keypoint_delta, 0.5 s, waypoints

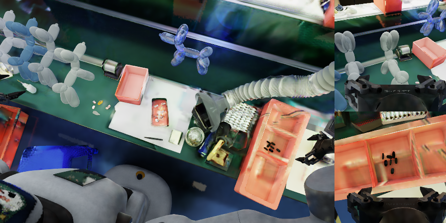R 543 817 124, -8 99 7, 63 0 77, 100. L -576 691 359, 52 60 61, 76 2 -65, 102. Camera 966, 0 94 33, 100 0 0

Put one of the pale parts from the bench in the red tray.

R501500500497499496502499503 L642541568507503389587516460
